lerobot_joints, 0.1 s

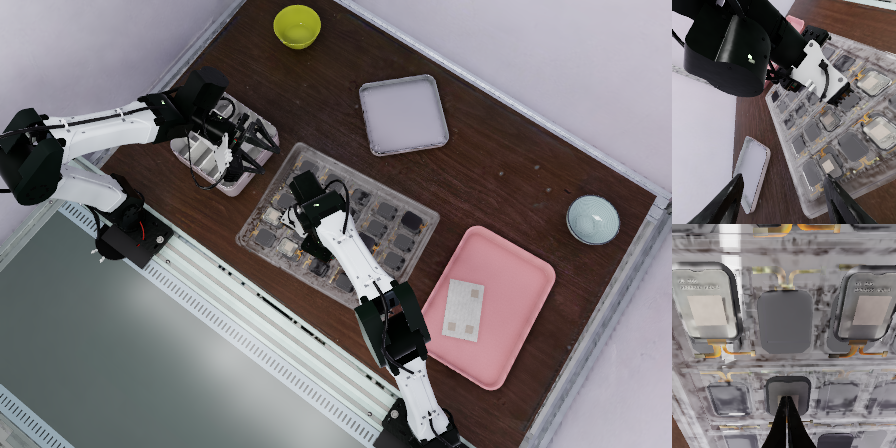R joints 63 134 112 -67 0 -33, 206 6 26, 0 0 -100, 99 11 0, 1. L joints -15 75 38 -10 55 96, 255 190 154, 17 -89 -42, -62 23 -75, 64. Camera -17 -179 1175, 23 16 -96, 58 -81 0
{"right_j1.pos": 63.3, "right_j2.pos": 134.4, "right_j3.pos": 112.1, "right_j4.pos": -66.9, "right_j5.pos": 0.3, "right_j6.pos": -32.7, "right_grip.pos": 2, "left_j1.pos": -15.1, "left_j2.pos": 74.8, "left_j3.pos": 38.3, "left_j4.pos": -9.6, "left_j5.pos": 54.8, "left_j6.pos": 95.5, "left_grip.pos": 68}

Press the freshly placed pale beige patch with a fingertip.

{"right_j1.pos": 63.3, "right_j2.pos": 131.3, "right_j3.pos": 112.3, "right_j4.pos": -67.3, "right_j5.pos": 0.2, "right_j6.pos": -32.7, "right_grip.pos": 1, "left_j1.pos": -15.1, "left_j2.pos": 74.8, "left_j3.pos": 38.3, "left_j4.pos": -9.5, "left_j5.pos": 54.8, "left_j6.pos": 95.5, "left_grip.pos": 68}
